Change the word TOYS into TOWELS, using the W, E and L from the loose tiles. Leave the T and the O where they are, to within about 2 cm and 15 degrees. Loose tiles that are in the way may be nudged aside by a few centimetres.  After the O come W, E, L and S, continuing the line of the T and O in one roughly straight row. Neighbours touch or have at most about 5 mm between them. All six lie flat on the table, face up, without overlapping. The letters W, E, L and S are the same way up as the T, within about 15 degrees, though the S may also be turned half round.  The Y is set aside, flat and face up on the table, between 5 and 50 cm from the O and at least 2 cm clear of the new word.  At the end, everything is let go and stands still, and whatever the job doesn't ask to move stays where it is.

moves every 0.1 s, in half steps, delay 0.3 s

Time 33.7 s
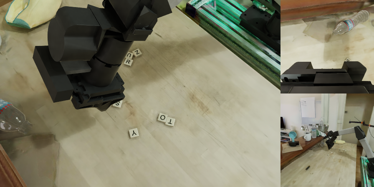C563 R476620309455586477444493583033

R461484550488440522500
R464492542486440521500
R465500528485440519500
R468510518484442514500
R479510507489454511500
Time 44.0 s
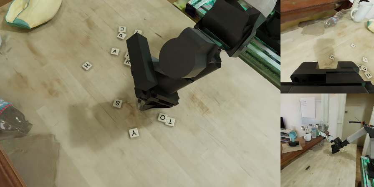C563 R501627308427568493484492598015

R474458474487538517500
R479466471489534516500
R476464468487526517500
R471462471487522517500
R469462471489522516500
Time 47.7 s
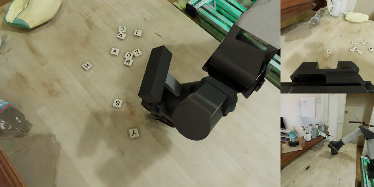C563 R504628303428565524524491597015

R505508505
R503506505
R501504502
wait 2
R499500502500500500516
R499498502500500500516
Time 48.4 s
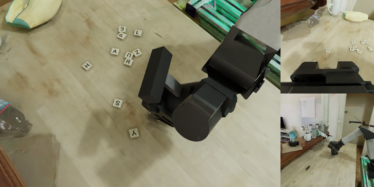C563 R505629304429566525525490596015

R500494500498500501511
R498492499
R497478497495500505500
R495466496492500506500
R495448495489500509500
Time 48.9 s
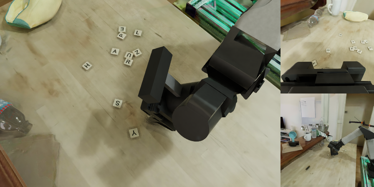C563 R505629304429566525525490596031

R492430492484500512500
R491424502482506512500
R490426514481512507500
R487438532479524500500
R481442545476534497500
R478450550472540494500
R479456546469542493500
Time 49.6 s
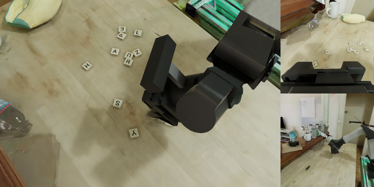C563 R505623305429566525528493596031

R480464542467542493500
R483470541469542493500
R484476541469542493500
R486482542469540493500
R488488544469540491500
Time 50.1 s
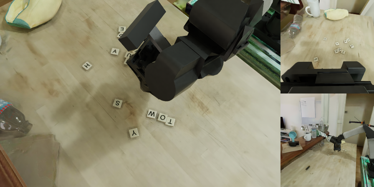C563 R503619318445574538553496585031

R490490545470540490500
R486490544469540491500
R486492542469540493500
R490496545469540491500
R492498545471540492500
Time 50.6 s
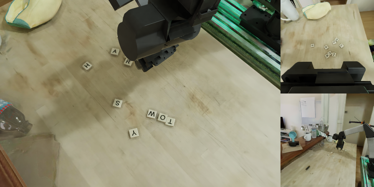C563 R500617330462583541574501567031

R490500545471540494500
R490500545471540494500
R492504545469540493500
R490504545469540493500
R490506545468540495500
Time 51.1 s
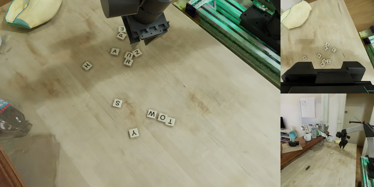C563 R498616342478590537590505543031

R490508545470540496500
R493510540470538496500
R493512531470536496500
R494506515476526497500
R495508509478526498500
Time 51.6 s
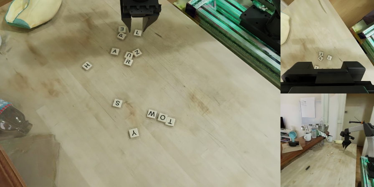C563 R497618355491596526599505515031

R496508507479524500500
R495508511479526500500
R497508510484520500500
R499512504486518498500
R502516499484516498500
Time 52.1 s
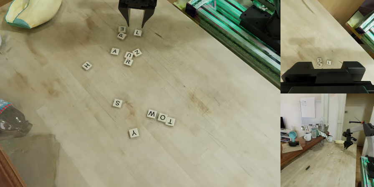C563 R496620360497599516600504495031

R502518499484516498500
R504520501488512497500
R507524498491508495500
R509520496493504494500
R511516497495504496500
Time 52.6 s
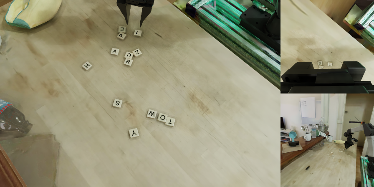C563 R495621362499599510599503484031

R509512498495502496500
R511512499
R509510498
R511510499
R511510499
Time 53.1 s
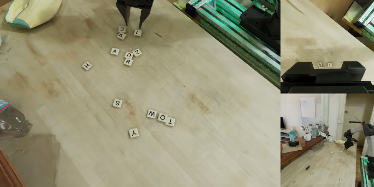C563 R495623362500600509598502482031

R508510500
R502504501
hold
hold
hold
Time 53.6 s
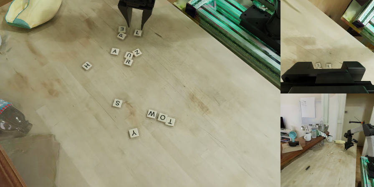C563 R496624362501600507598500481031

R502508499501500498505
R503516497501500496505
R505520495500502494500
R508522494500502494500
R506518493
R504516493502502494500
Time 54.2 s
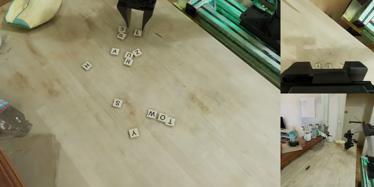C563 R496625362502600506598499481036

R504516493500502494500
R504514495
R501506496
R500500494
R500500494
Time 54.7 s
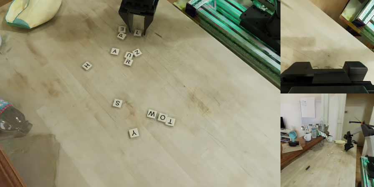C563 R497629362506600506598495480036

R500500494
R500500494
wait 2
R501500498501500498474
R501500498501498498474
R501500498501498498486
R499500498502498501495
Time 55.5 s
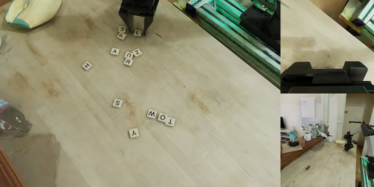C563 R497630362507600506598495479030

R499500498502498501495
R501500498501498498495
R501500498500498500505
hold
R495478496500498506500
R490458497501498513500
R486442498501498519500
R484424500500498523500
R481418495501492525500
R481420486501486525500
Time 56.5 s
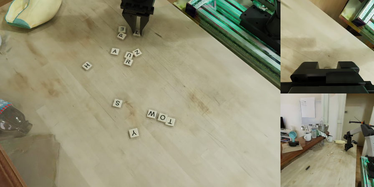C563 R497629361506600507598495479015

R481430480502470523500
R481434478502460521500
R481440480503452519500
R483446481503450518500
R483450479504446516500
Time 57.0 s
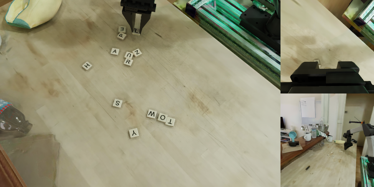C563 R496624358500600507599501488015

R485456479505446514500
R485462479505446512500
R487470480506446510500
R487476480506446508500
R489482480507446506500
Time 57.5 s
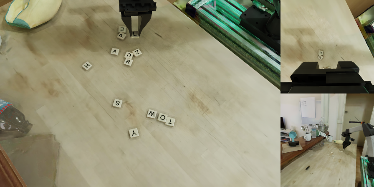C563 R495620352494600507598504520015

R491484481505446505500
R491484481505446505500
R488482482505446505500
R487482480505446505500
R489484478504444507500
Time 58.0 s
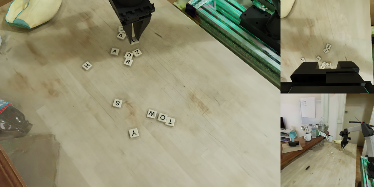C563 R495619346490599508586504551015

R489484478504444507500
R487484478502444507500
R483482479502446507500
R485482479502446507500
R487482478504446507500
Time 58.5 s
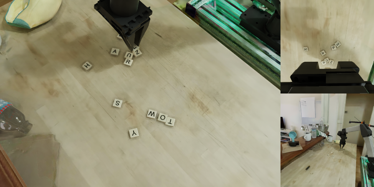C563 R495619341488599507564502577015

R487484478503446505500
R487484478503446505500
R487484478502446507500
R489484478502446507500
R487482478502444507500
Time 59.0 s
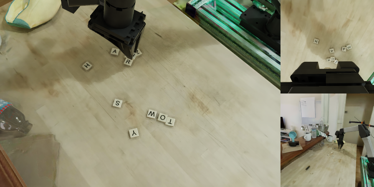C563 R494619336486599505535500594015

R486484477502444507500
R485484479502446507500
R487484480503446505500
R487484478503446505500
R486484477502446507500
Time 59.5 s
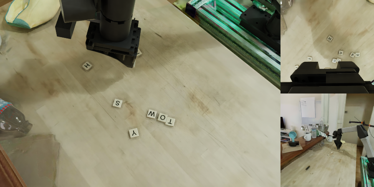C563 R493619330484599502502498600015

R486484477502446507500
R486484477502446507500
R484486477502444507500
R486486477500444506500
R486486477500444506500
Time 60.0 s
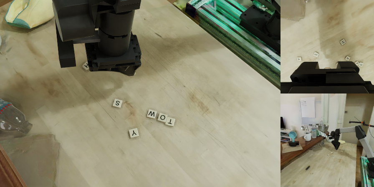C563 R493619325484599500469495595015

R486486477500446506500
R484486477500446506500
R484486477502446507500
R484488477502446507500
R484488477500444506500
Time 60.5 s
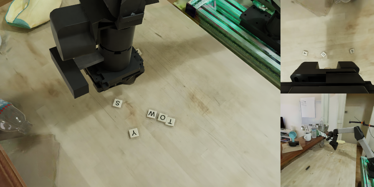C563 R492619320485599497439493579015

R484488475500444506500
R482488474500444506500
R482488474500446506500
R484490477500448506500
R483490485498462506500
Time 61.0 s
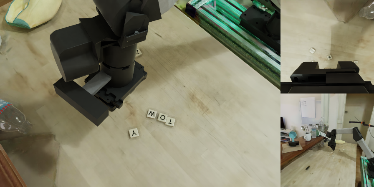C563 R492619314487599494416492554015

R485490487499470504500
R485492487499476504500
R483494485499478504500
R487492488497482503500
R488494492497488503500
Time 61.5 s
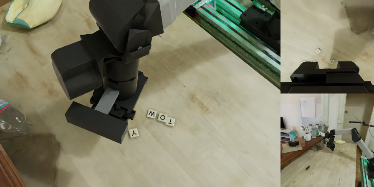C563 R491620310489599493405492530015

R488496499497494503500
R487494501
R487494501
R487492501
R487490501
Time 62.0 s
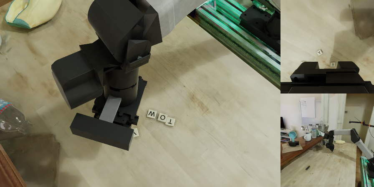C563 R491621308490599493403492522015

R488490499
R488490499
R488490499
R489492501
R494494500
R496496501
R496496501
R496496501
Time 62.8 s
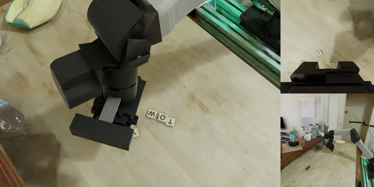C563 R490621308490599492403492521016

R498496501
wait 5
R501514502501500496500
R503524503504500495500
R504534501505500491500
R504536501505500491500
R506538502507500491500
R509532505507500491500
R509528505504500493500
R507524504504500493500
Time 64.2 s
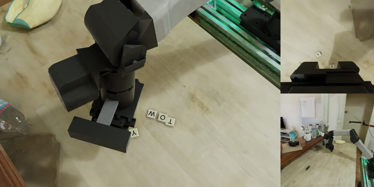C563 R489624308491599492402493521016

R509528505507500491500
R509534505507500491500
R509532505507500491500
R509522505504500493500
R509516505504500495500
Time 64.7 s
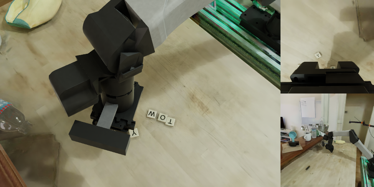C563 R490626308493600493402494521016

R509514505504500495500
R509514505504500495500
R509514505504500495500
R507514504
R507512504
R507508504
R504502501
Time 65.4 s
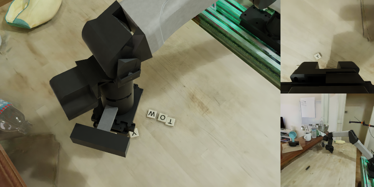C563 R490628308494600494402496521016

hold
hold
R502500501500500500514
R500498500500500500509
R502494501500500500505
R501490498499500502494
